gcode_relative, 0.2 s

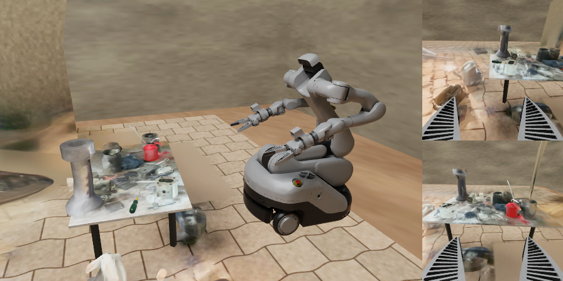R 343 -259 225, 94 0 -35, 1 -100 2, 119. L 332 259 213, 93 0 -38, 0 -100 2, 119. Base. Camera 1043 1620 863, -26 -90 -34, -96 27 0

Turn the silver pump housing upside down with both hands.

T1 G91 G1 X0.0 Y0.0 Z0.0 A0.0 B0.0 C0.0 S118.5
M100 (base) 6.8 6.7 -0.3
